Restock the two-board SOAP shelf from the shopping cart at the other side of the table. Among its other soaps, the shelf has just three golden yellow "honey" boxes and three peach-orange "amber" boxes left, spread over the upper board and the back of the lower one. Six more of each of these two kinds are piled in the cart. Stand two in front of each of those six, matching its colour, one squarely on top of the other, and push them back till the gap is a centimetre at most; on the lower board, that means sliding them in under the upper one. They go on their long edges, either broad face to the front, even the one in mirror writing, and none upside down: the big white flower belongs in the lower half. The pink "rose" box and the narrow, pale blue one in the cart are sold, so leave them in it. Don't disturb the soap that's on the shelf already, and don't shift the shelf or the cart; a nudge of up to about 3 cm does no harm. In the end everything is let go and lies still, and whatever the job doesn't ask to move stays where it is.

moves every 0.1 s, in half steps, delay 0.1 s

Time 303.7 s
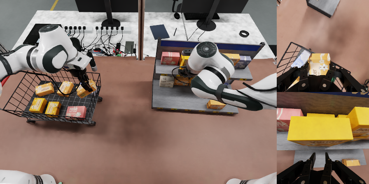C558 R574682394514591540599489491034e623588269 L435677369518598495532489406058e378584263

R504512568503498493500 L565472488514548489490
R504512568503498493500 L567472490516550489490
R502512567503498493500 L570474493518550489490
R502512565503496493500 L571478497518550487490
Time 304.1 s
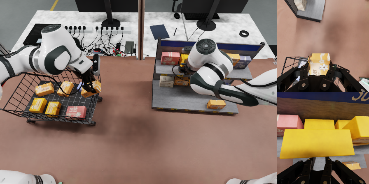C558 R575683400514591540599489491034e621589273 L444673365522597495506494400058e379584261

R501510561501496494500 L571480497518550487490
R502510558 L571484497518548487490
R501510549 L573484497520548488490
R499510539 L573484497520548488490
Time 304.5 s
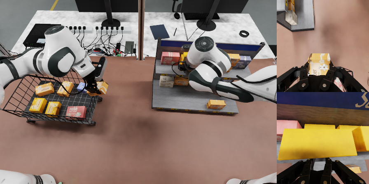C558 R575683404515590541599488491034e620590276 L453671362527596497479502402058e379584260

R499508531 L574486495520548488490
R499506527 L574486495520548486490
R499502514 L575486497520548486490
R498498502 L575486497520548488490
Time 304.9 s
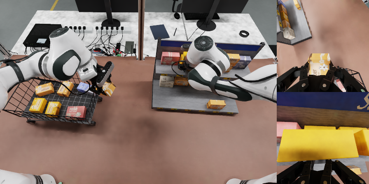C558 R575683405515590541599487491034e619591277 L462669360531595498455513412058e380584259

R492492481500498500500 L577488496520548488490
R489486459 L579488498522548488490
R475480441496498511500 L581488500522548488490
R465476429493500519500 L582490501522548488490
